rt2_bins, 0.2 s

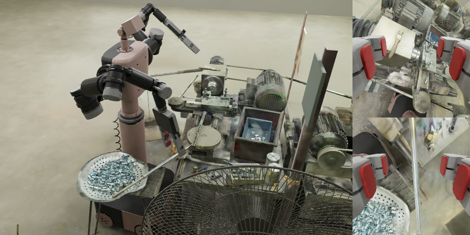R 368 -199 180, 20 11 -97, 84 -53 11, 106. L 261 496 454, 78 0 -63, 30 -87 38, 106. Camera 851 -1469 1318, -29 77 -56, 94 35 0

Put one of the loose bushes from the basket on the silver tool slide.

0 128 127 128 127 127 130 1 128 128 128 128 128 128 0
